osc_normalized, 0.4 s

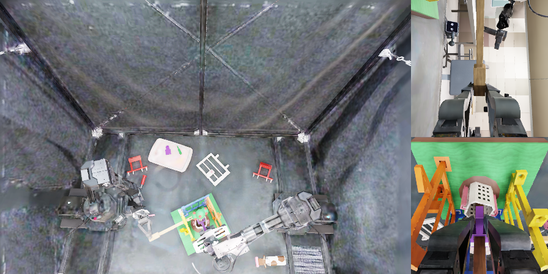R -99 -30 136, 34 18 -92, -46 89 0, 10. L -131 207 128, -90 -43 -1, 0 -1 100, 16. Camera -197 -1 1249, 44 -2 -90, 2 -100 3

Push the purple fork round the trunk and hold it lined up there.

[0.002, -0.001, 0.001, 0.000, 0.000, 0.000, 1.00, 0.028, -0.054, 0.001, 0.000, 0.000, 0.000, 1.00]
